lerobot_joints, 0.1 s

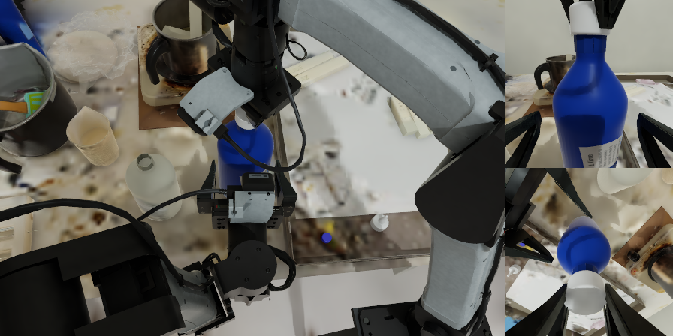R joints 41 116 119 -90 0 -88, 309 -72 247, 4 3 -100, 80 59 5, 37. L joints -72 130 51 79 -68 0, 264 -65 154, 99 -12 0, -12 -99 -1, 97. Camera 6 -3 702, 42 -12 -90, -15 -99 6
{"right_j1.pos": 40.5, "right_j2.pos": 116.2, "right_j3.pos": 118.6, "right_j4.pos": -89.7, "right_j5.pos": 0.4, "right_j6.pos": -88.5, "right_grip.pos": 37, "left_j1.pos": -72.3, "left_j2.pos": 130.3, "left_j3.pos": 51.3, "left_j4.pos": 78.9, "left_j5.pos": -67.9, "left_j6.pos": 0.5, "left_grip.pos": 99}

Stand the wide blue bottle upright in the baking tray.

{"right_j1.pos": 40.5, "right_j2.pos": 117.4, "right_j3.pos": 118.4, "right_j4.pos": -89.8, "right_j5.pos": 0.2, "right_j6.pos": -88.5, "right_grip.pos": 31, "left_j1.pos": -69.7, "left_j2.pos": 131.9, "left_j3.pos": 53.0, "left_j4.pos": 77.4, "left_j5.pos": -64.1, "left_j6.pos": 0.1, "left_grip.pos": 100}
